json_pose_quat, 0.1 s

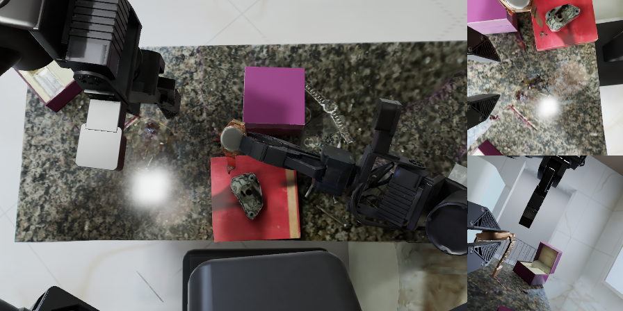R 306 14 176, 31 95 1, 43 -13 -89, 15. L 354 162 213, 0 0 -100, 12 99 0, 43. Camera 152 8 886, 19 4 -98, 0 -100 -4
{"right": {"position": [0.306, 0.014, 0.176], "rotation": [0.657, -0.702, -0.055, -0.270], "gripper": 0.015}, "left": {"position": [0.354, 0.162, 0.213], "rotation": [0.002, -0.058, -0.998, 0.001], "gripper": 0.043}}

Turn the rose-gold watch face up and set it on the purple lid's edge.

{"right": {"position": [0.307, 0.001, 0.173], "rotation": [0.586, -0.676, -0.207, -0.397], "gripper": 0.000}, "left": {"position": [0.356, 0.183, 0.216], "rotation": [0.000, -0.022, -1.000, 0.001], "gripper": 0.044}}
